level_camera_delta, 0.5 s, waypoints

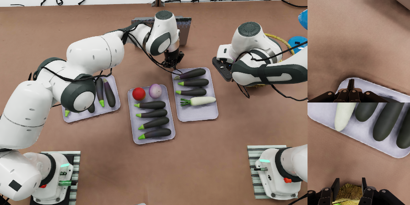R 379 907 448, 17 99 -1, -48 9 87, 45. L 108 982 538, 19 97 -13, 86 -10 51, 0. Camera 1025, 0 95 32, 100 0 0

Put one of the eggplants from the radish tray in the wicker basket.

R583495513498476487501 L499481498510521493501
